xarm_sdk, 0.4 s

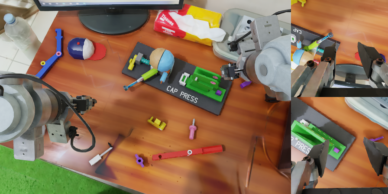R 601 -125 156, 35 12 -93, 48 -87 7, 49. L 387 208 171, 40 -14 -91, -16 96 -22, 30. Camera 240 4 842, 29 10 -95, 32 -95 0
right.set_servo_cartesian([601.1, -124.6, 155.9, 175.4, -21.5, 30.7])
right.set_gripper_position(450)
left.set_servo_cartesian([387.0, 207.8, 171.3, -166.6, 21.5, -165.5])
left.set_gripper_position(279)

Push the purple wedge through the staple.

right.set_servo_cartesian([602.6, -134.6, 142.7, 175.6, -22.9, 19.0])
right.set_gripper_position(457)
left.set_servo_cartesian([385.7, 266.9, 196.9, -168.9, 20.6, -165.2])
left.set_gripper_position(288)
